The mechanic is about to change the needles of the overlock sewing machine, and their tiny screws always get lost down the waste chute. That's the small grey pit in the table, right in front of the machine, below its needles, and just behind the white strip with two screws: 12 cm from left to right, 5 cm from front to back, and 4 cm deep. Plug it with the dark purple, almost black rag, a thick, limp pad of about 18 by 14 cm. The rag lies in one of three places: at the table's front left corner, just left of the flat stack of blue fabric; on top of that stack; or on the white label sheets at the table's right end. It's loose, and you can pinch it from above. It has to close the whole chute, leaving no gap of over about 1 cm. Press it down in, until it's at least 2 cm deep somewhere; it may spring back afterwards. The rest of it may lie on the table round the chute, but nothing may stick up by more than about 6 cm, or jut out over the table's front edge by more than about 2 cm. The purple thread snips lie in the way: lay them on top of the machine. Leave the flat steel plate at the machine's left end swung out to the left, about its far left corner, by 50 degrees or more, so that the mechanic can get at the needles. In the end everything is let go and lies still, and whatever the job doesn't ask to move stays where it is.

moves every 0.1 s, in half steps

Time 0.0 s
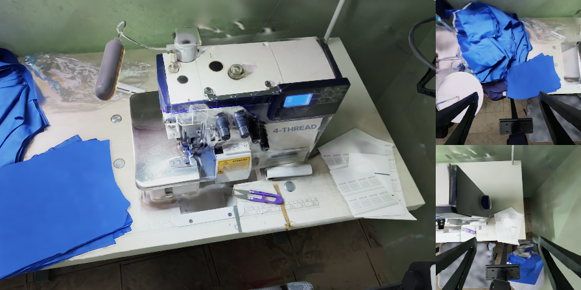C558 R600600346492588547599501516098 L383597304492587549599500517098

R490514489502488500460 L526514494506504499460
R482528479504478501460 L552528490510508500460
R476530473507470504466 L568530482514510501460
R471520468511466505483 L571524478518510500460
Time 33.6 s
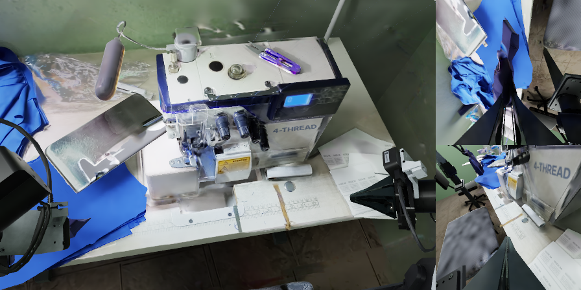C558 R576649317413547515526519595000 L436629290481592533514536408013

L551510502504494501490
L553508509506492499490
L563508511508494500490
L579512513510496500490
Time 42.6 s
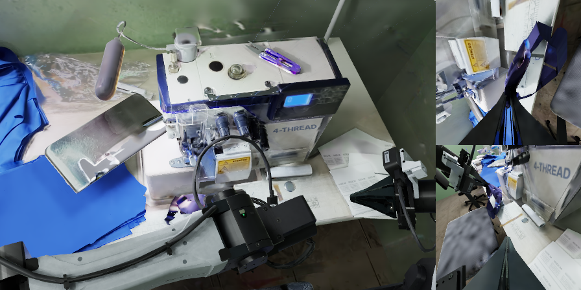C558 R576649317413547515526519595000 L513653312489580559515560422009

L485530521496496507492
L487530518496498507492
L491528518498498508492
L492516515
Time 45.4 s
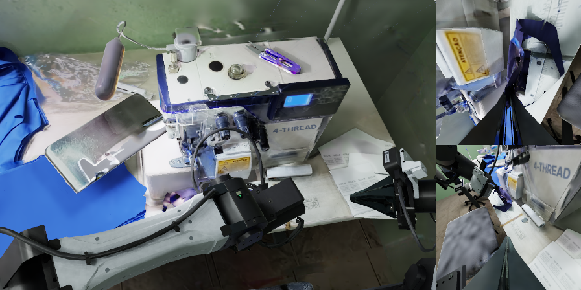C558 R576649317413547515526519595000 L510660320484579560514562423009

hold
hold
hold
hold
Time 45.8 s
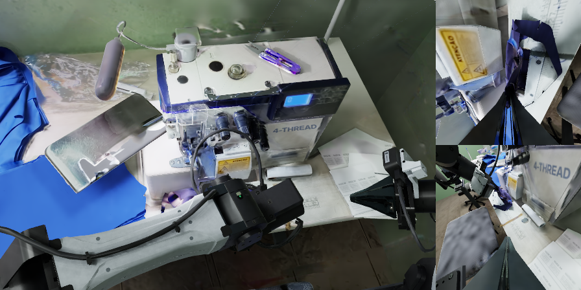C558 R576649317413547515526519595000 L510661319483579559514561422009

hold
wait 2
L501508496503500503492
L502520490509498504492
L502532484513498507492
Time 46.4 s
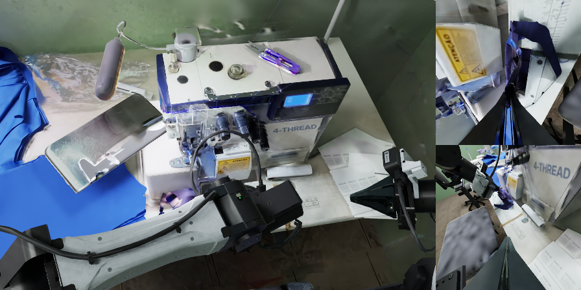C558 R576649317413547515526519595000 L510662320482577561513563424009

L503536478515498508492
L503530478511498507492
L502532476507498504492
L504536474506498501492
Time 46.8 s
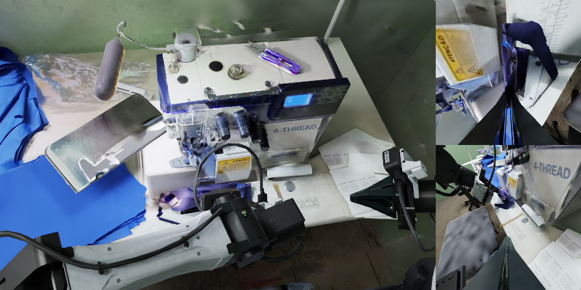C558 R576649317413547515526519595000 L510664318479570568510571430009

L503538472503498503492
L502534476
L502538474496496499492
L505542470496496499492
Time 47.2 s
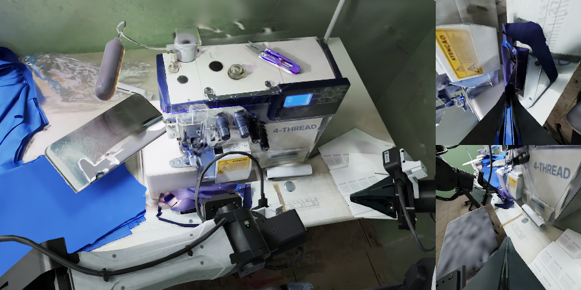C558 R576649317413547515526519595000 L510664318478567571510574434009

L506546467498496500492
L507550465498498501492
L506550467
L505548470492500500492
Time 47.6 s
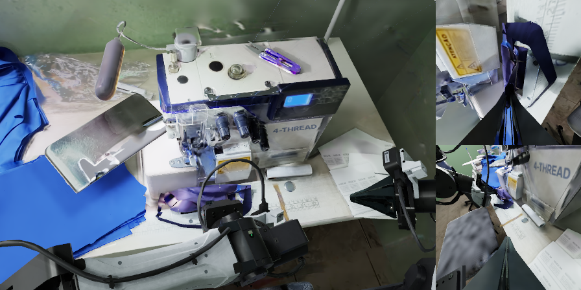C558 R576649317413547515526519595000 L510664316476563574510578438009

L504546474490500500492
L504546474488500499492
L504544474488498497492
L504544474488498497492
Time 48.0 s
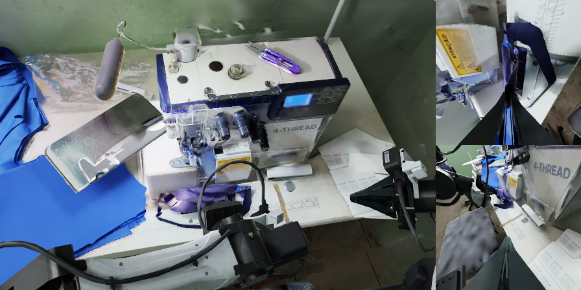C558 R576649317413547515526519595000 L510664316476562575510578438009

L504544474486500499492
L504544474486500499492
L504544474486500499492
L503532480486500499522
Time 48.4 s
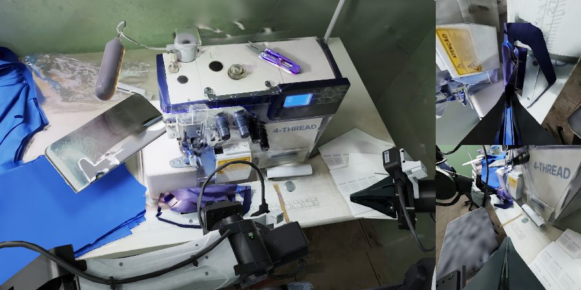C558 R576649317413547515526519595000 L510665316477562575510578438011

L503520486486500499522
L503518486488500499515
L506502493495500497500
L514478475498500491500
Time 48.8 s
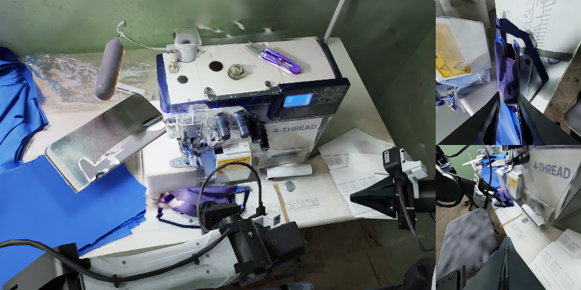C558 R576649317413547515526519595000 L509668315475565571509575434029

L517460455498502491500
L513448446498498481500
L514434442501496469500
L508430449502490457500
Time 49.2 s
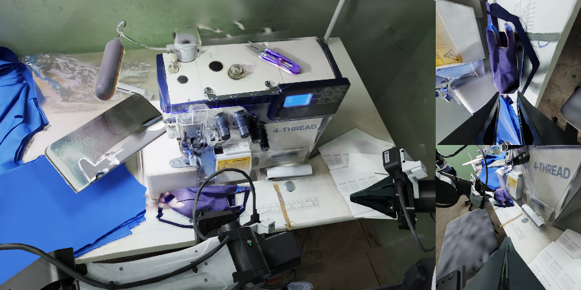C558 R576649317413547515526519595000 L506667310474567570511574433029

L505426462505482446500
L496436472504478441471
L490446475502476441471
L485452476502476443492
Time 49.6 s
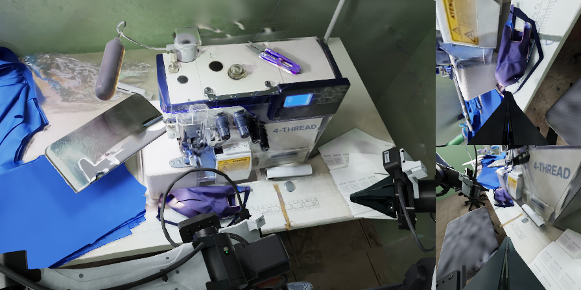C558 R576649317413547515526519595000 L503663307483570569535570438000

L482452479500474442500
L479452485500474442500
L478452488500474442500
L478456488500474442500
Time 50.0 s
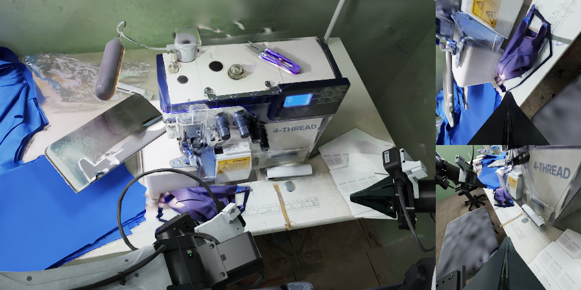C558 R576649317413547515526519595000 L497660306491572568559559445000

L480460489500474442500
L480464491499474444500
L481468493499474444500
L478472497498468450500
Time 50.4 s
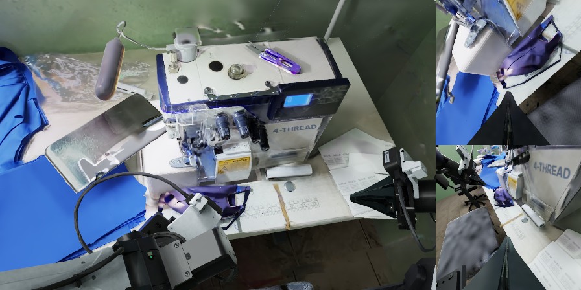C558 R576649317413547515526519595000 L491660306499573568578543455000

L474476498495464453500
L475482502495462453500
L476484506495460452500
L480486507495462453500
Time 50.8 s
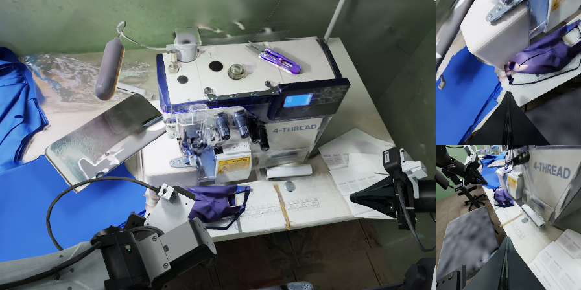C558 R576649317413547515526519595000 L484662308497575566592528472000

L486484507496466458500
L493484504497472462500
L504478501499482471500
L506476501498486473500
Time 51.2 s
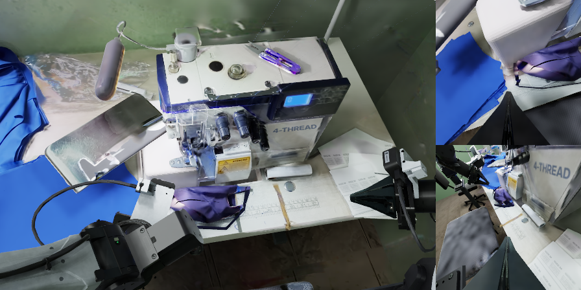C558 R576649317413547515526519595000 L480664309496577564597517485000

L506474501500486475500
L503476503500486475500
L503476503500486475500
L503478503500486475500
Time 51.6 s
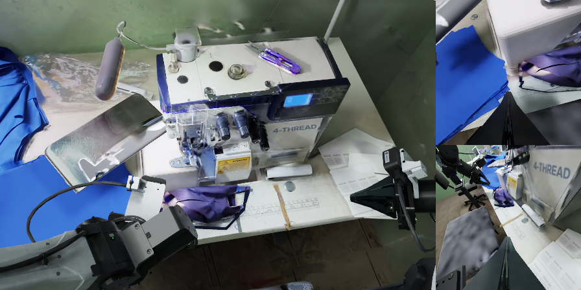C558 R576649317413547515526519595000 L478666310496578563599511493000

L506476501502488476500
L511472498501494480500
L515470498502498484500
L517468498504500484500
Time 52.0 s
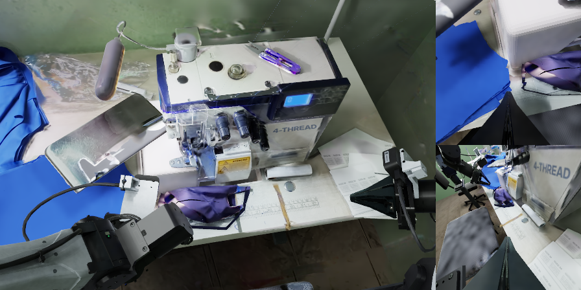C558 R576649317413547515526519595000 L477666310496578562600508497000

L517468498503500486500
L517468498503500486500
L515472498502500490500
L513484497501502494500
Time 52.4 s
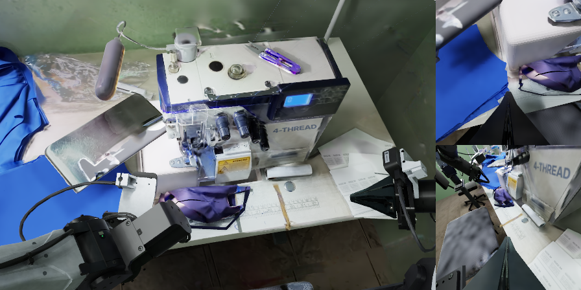C558 R576649317413547515526519595000 L477663311499577563600503498000

L511492498
L509494498
L506494499
L506494501
L506494501
L506494501
L506494501
L506494501
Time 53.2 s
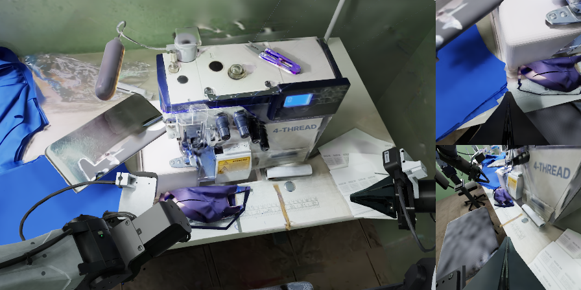C558 R576649317413547515526519595000 L478663311500577563600502498000

L504496501
hold
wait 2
L507520514504498499500
L511538530511494498500
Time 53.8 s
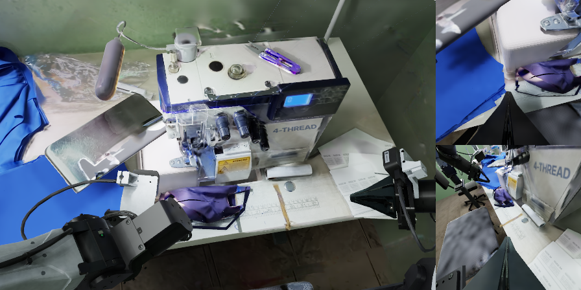C558 R576649317413547515526519595000 L480662312503576565600498498000

L508556533512492503500
L493576529506492510500
L485574521503494511500
L482566516502494511500
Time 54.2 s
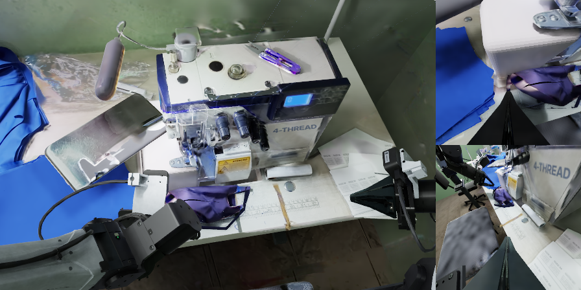C558 R576649317413547515526519595000 L484667316505572569600495499000

L464558504499496514500
L450550496497496514500
L441542488497496514500
L438536483497494514500
